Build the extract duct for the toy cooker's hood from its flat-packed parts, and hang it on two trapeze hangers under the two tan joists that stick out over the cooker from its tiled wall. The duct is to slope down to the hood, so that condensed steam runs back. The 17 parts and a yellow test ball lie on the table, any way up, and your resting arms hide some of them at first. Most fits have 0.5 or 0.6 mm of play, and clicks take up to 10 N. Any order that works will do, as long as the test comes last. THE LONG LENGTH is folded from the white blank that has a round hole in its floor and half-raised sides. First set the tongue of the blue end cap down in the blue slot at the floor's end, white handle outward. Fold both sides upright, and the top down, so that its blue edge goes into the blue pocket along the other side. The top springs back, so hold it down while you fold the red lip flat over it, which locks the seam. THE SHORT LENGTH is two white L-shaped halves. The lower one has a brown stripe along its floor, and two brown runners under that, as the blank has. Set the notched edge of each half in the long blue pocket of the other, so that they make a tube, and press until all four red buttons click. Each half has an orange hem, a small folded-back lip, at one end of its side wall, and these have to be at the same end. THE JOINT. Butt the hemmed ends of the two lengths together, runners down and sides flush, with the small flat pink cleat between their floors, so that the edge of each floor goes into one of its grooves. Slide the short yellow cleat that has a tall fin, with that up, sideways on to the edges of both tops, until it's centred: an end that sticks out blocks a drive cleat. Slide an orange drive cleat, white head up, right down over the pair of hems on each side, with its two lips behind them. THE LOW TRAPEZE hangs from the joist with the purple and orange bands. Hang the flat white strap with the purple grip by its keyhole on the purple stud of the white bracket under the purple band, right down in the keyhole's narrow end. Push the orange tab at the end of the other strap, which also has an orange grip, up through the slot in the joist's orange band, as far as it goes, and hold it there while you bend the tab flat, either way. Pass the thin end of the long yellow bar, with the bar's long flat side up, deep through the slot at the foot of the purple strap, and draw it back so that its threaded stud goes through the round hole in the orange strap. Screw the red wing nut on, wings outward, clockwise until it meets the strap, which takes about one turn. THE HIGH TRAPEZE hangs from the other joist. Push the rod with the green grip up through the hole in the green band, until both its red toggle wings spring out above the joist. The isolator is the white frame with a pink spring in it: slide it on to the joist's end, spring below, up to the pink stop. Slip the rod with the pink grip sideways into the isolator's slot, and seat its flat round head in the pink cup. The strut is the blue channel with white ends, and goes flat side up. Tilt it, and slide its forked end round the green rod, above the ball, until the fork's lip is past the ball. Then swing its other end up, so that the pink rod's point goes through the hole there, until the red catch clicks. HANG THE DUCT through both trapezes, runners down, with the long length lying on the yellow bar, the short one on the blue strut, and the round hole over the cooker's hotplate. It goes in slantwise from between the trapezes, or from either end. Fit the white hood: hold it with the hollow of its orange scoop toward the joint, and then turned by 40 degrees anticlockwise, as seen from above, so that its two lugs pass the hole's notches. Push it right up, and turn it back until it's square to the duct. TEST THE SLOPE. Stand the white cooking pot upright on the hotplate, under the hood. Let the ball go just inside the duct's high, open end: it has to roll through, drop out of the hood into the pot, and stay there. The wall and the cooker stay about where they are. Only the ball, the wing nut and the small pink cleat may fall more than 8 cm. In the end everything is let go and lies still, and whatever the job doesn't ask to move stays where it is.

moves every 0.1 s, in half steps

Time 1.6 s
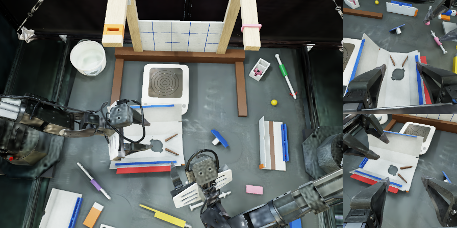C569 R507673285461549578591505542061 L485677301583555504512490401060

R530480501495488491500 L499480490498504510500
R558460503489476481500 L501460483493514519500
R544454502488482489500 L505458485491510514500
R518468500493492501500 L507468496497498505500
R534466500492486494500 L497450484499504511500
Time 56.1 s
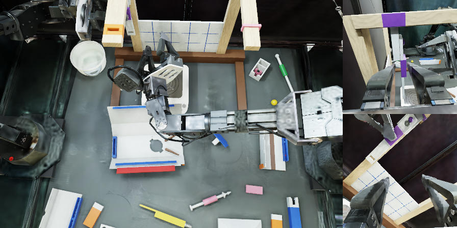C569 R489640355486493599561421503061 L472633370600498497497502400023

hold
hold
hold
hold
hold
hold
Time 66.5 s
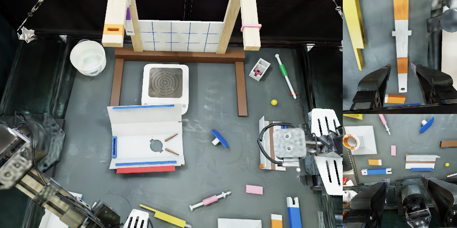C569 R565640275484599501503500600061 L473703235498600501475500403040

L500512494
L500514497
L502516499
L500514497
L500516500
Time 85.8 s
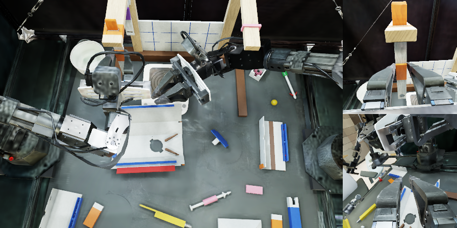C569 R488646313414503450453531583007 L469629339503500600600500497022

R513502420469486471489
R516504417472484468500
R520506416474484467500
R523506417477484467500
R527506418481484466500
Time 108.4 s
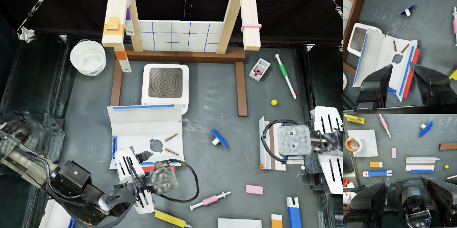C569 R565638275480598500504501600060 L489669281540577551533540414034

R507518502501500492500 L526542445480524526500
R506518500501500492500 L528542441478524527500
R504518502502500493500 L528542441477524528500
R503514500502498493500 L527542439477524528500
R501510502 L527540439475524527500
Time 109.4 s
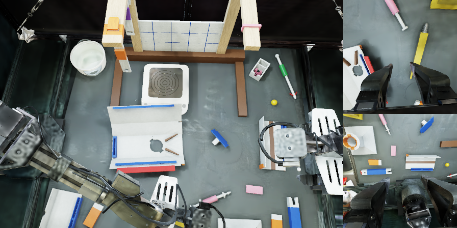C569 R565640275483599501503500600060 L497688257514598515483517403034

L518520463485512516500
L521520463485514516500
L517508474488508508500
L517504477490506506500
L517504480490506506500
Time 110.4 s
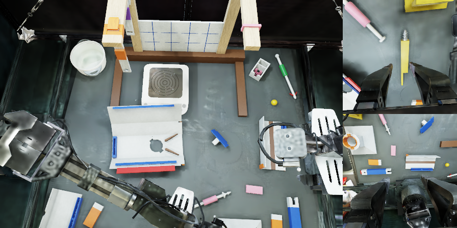C569 R565640275484599501503500600060 L500695248499600503468503405034

L515498487493504501500
L512494489494502500500
L510490494
L510490494
L509492495
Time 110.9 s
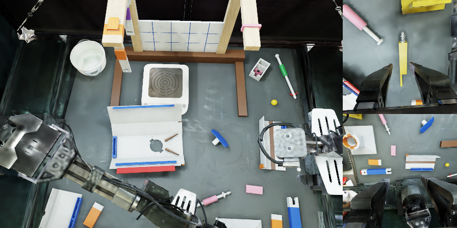C569 R565640275484599501503500600060 L501696247497600503466502406034

L509492495
L509492498
L509492498
L503494497
L502496499
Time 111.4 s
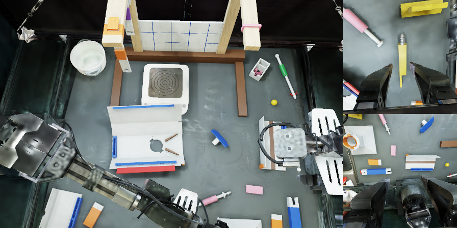C569 R565640275484599501503500600060 L502695246498600501466500406034

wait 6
L505512496
L508528491
L506526492
L503530492
L502530490
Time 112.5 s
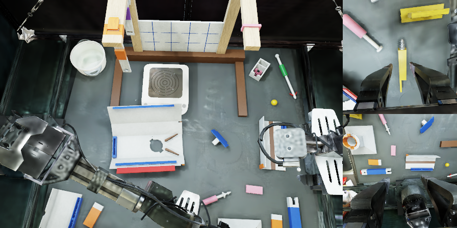C569 R565640275484599501503500600060 L504698245499600500466500406034

L505532490
L503524495
L498520494
L499520496
L497524497
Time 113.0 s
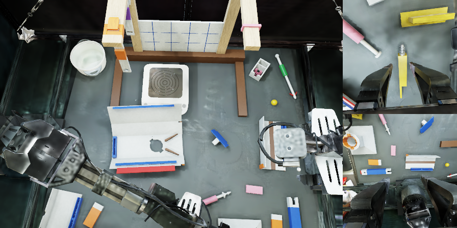C569 R565640275484599501503500600060 L505702245499600500466500406034

L497528497
L495528497
L493522498
L492516499
L490514498
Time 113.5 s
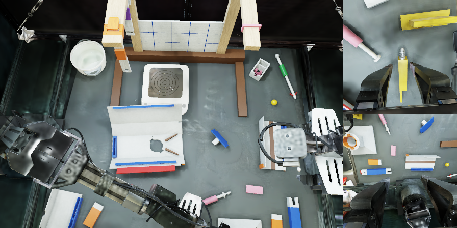C569 R565640275484599501503500600060 L506704244500600500466500406034

L490514501
L492510499
L493506498
L496504498
L497504500
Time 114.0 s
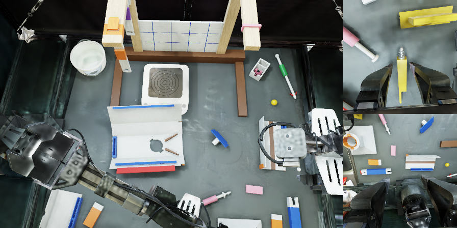C569 R565640275484599501503500600060 L505705244499600500466500406034

hold
hold
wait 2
L500500500500500500472
L502498499500502500472
L501500502501502502485
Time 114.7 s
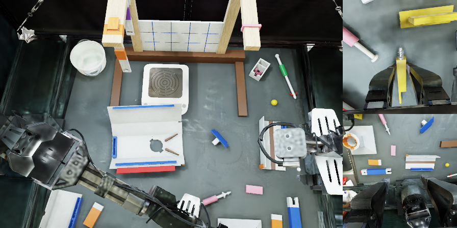C569 R565640275484599501503500600060 L505706244498600501466500406017

L500500500501502502490
L501500502500500500490
L502500499500500500490
hold
hold
hold
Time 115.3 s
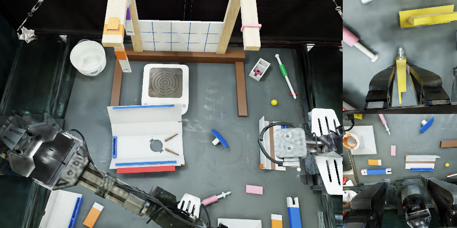C569 R565640275484599501503500600060 L504706244498600501466500406017

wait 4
R492516494495486504500 L503474500
R487532488491470508500 L498448501
R480540486489464512500 L505434512504500486490
R481542485489464515500 L513420518506500471490
R480540483489464518496 L513420524510500460490
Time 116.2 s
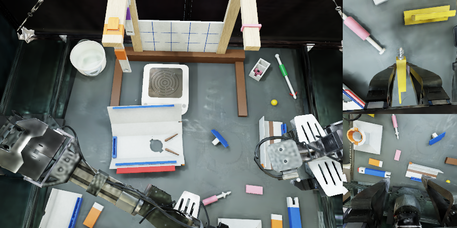C569 R562647273478597490478505597059 L505698247506600505466507406017

R480540483490464519500 L507426529513502457490
R477538486490466522500 L506430532513502457490
R474534488490468525500 L508432533513502457490
R472534490492470528500 L509432537514502456490
R471530491494472529500 L507432536514502456490
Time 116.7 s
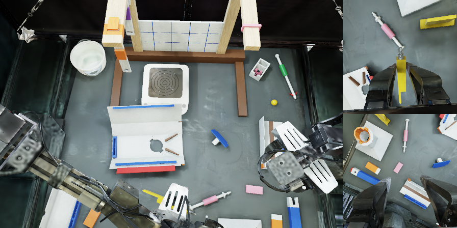C569 R557655271467592478452503588057 L507687253533593515470526408017

R469528495496476532493 L507434536514502456490
R467526499498478534493 L507434536516502457490
R464522505500482537495 L506436537516502457490
R464520510504484539500 L506436537516502457490
R465516517509488540500 L505438536516504457490
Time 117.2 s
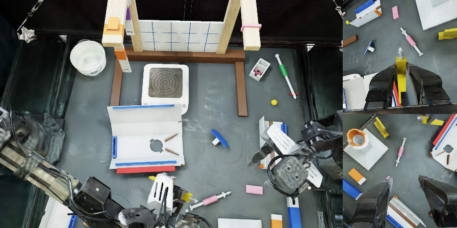C569 R549661272447580471435483574049 L509673261563573526484546413017

R464516523512492538500 L505438536517504459490
R465512533516498537500 L506440537517504459490
R466512540517502535500 L506438537519502457490
R465508549522508534500 L505440536519502457490
R468506554523512533500 L503440537519502457490
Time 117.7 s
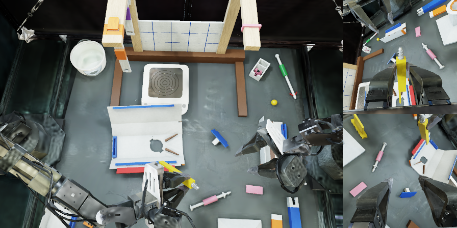C569 R541664280427565481441453566049 L510662269582546533500559419017

R469504559526516527500 L503440534518502460490
R470504566527520525500 L503438537520502459490
R467500566528524520500 L502440538519502457490
R464496563527526516500 L502440538519502457490
R461486537516520515500 L501460531513500473490
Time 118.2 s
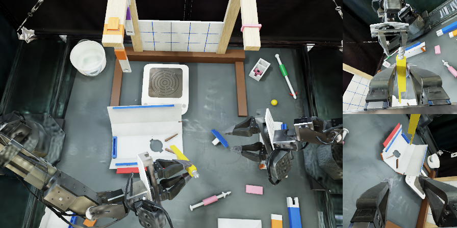C569 R534663294415552506461429559049 L511650274592515535517566427017

R465488515508518509500 L498480523508498488490
R474490501503516500500 L498492515
R456480498500522503500 L496496511
R456480498494522505500 L495496512
R451474477488516508500 L496498514
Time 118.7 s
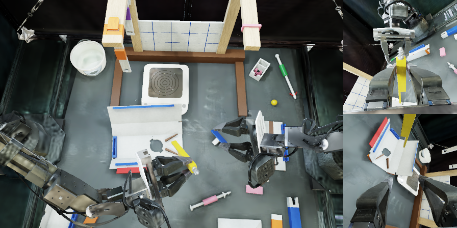C569 R527661295415549519470425559049 L511649276593512536519567428017

R446468462484510509500 L496498511
R447468454484506509500 L498498507
R456474461487506506500
R465476466488504508500
R474480470490502506500
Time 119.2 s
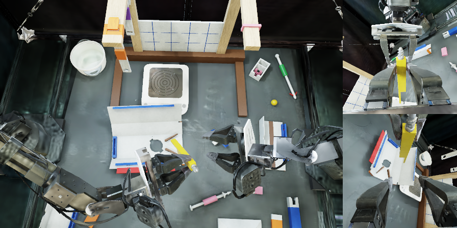C569 R518657289414548520476429566049 L511648277592511536520567428017

R477480470490500506500
R479482473491500505500
R480484477491500505500
R482482479491502505500
R483482478491502505500
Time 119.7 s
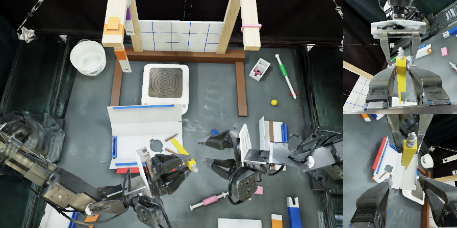C569 R516656285414547519477431568049 L511648277592511536520567428017

R485482476491500505500
R486484481493500504500
R488484486494500505500
R491486489495500504500
R492486491
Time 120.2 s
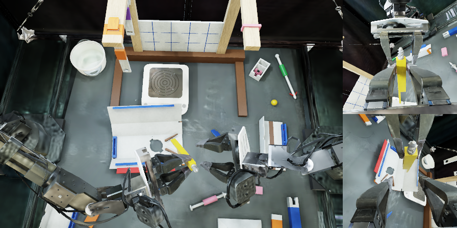C569 R515656283414547518478433570049 L511648277592511536520567428017

R492488491
R492488491
R495490494
R497494497
R499496498
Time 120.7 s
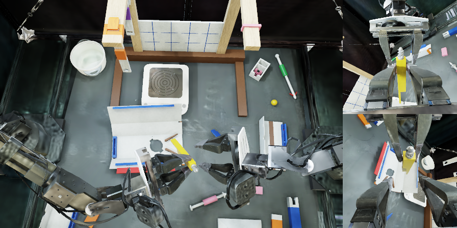C569 R514654282413546518478433571049 L511648277592511536520567428017

R499496498
hold
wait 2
R488504505
R474506510
R479510510
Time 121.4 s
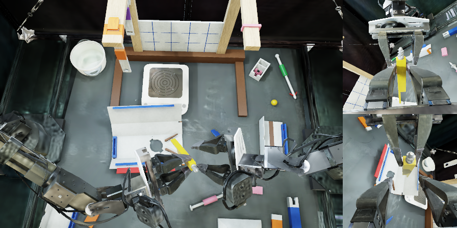C569 R511654282413546516478434571049 L511648277592511536520567428017

R479508513
R481510511502504499500
R479510513
R485508510
R489506512
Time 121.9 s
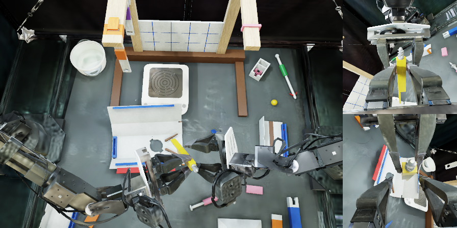C569 R507656283413546518479433572049 L511648277592511536520567428017

R488508511
R484508509
R484510512
R486508512
R494504508
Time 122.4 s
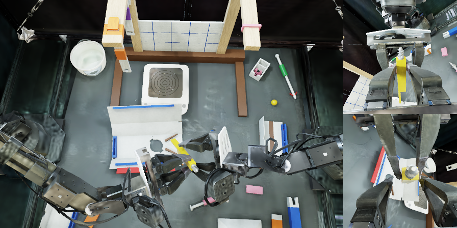C569 R504657284413547518479433572049 L511648277592511536520567428017

R498504507
R498502507
R500502506
R501502507
R501502507
R500502506
R501502504
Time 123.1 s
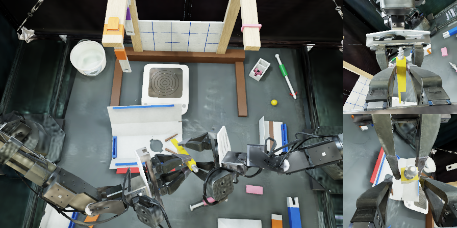C569 R504658284413547518479433571049 L511648277592511536520567428017

hold
hold
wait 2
R501502502500500500460
R501500502500500500460
R500502500500500500473
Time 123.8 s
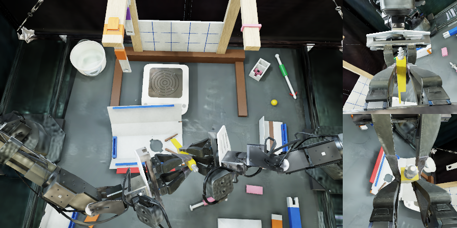C569 R504658285413547518479433572017 L511648277592511537520567428017

R500500500500500500490
R501502502500500500491
R502500499500500500491
hold
hold
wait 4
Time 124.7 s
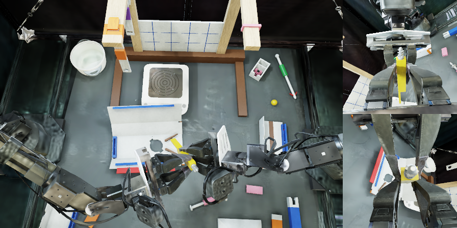C569 R504658285413547518479433572017 L511648277592511537520567428017

L502502499500500500516
L500502500500500500516
L502502499500500500511
hold
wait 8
L481496493
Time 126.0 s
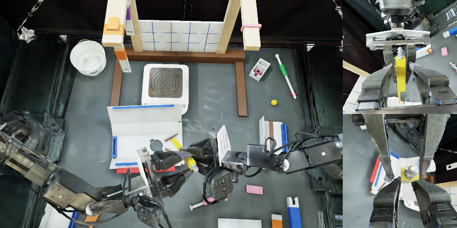C569 R504658285413547518479433572017 L511648277592511537520567428032

L467494486
L459494483
L470494489
L472496495
L473496497
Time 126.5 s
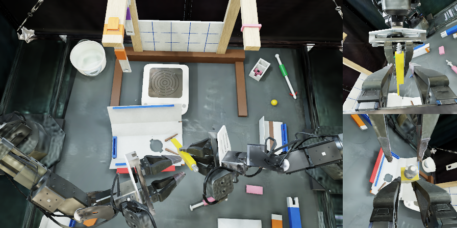C569 R504658285413547518479433572017 L505648275592511537521566428032

L475496495
L475496493
L478496493
L478496496
L479498497
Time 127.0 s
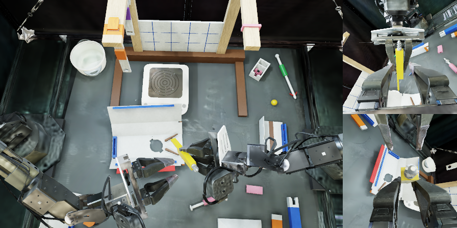C569 R504658285413547518479433572017 L501647273592511537521566428032

L483498499
L489498499
L491498502
L493498501
L493500501
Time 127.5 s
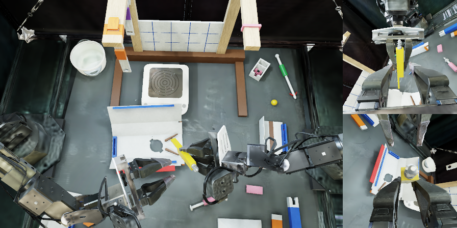C569 R504658285413547518479433572017 L500647273592511537521566428032

L494500500
hold
hold
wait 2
R485498529511502501490 L489492496
R474498555521504503490 L476484494501502502500
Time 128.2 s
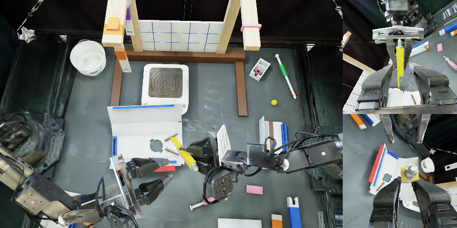C569 R504658287413546520479431569017 L498646273592511537520567429032

R463500577527506503490 L470478489
R457494582529508506490 L479456494506508500511
R455490582528508508490 L489438502510514502511
R453490578528506508490 L495426507511516504506
R455490576528506508490 L501422513510516502507
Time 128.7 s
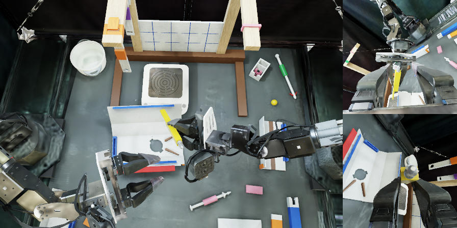C569 R497658302413538532484418555017 L494635271595511529513572431042

R456490578531506508490 L503420513510514502507
R455488576529506509490 L505416512508514503500
R468490554519506507490 L507440505504510502500
R468492557518506506490 L507440505503510500507
R462488563522506507490 L508430506507512502507
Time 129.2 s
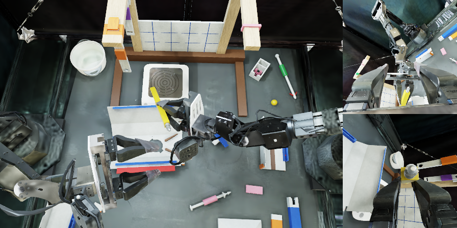C569 R489657317413527542489408537017 L494620273597512519503578438053

R458488576526506509490 L506412510508516501500
R459488584529508509490 L505416512510520502505
R459486584529508509490 L505420512511522504500
R462486575526506509490 L505430509511522504500
R461484574526506509490 L506432510514526504500
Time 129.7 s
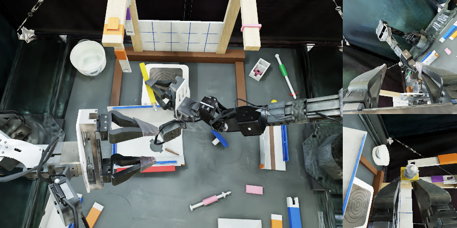C569 R481657333414514550493402517017 L493604275599514504490586450059

R461484577528506510490 L506430513515530505500
R472484556519506507490 L505448509507520502500
R475484554519506507490 L508446522499514496500
R471484555522504507490 L511440528503514495500
R476484545517504507490 L513448531500508494500
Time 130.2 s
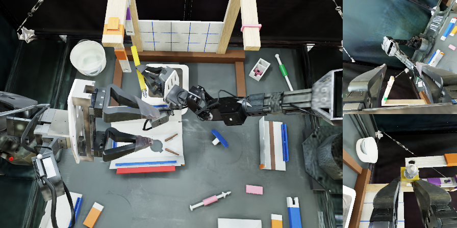C569 R475656345416504554497400502017 L493594280598516492482592464059

R489484530510504505490 L514448541492496488500
R493484514504502505490 L515446545490492482500
R493486504 L517438562493488477500
R494486502 L514454546496490483500
R495484504 L511454546496490483500
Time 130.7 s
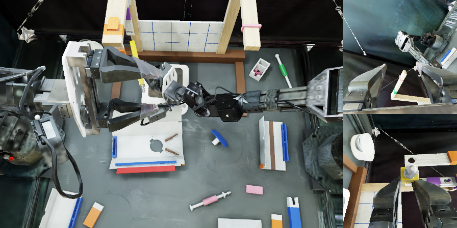C569 R475656347416502554497400499017 L495585291600506498494592461059

R497488503 L508448552497490481500
R498496501 L508440567499486477500
L506452550498490483500
L504456547498490483500
L499448554500490479500
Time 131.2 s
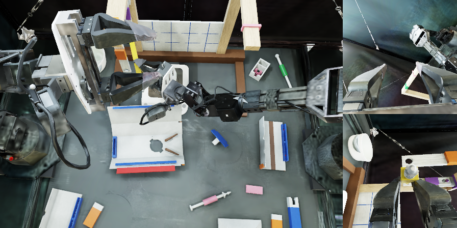C569 R474655347416501554498400499017 L494576302600493506509592462059

L497440569502486477500
L499456548501490483500
L495456546501490483500
L489452552506488482500
L484442567507484478500
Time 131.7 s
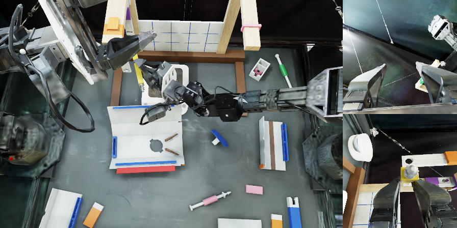C569 R474655347416501554498400499017 L491567314597480515524591466059

L491458548505490485500
L490460546508492488500
L495472528505496493500
L499480520
L505492506
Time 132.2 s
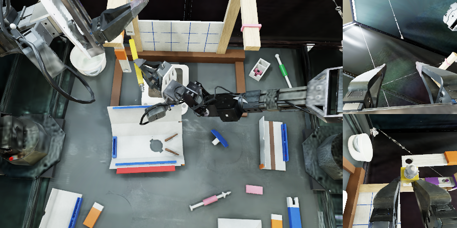C569 R474655347416501554498400499017 L488561321594474520531591473059

L507492502
L508494501
L508496503
L508502503
L505502503
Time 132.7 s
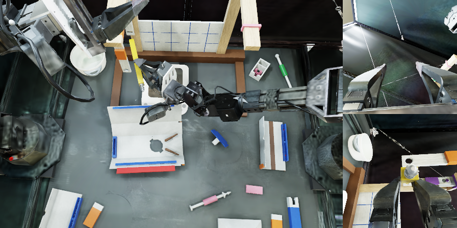C569 R474655348416501555499400499017 L489560321594473519532590471059

hold
hold
hold
hold
hold
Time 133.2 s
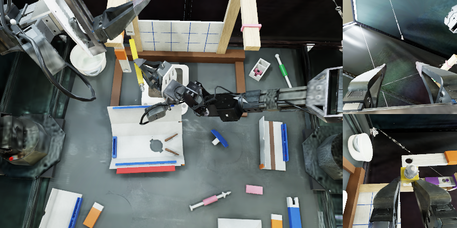C569 R474655348416501555499400499017 L489560321594473519532590471059

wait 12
R500500503 L488496529507490502500
R501498504500500503490 L475492556514478501500
R500496500 L472490562514476501500
L464490566516474500500
L460490567517474501500
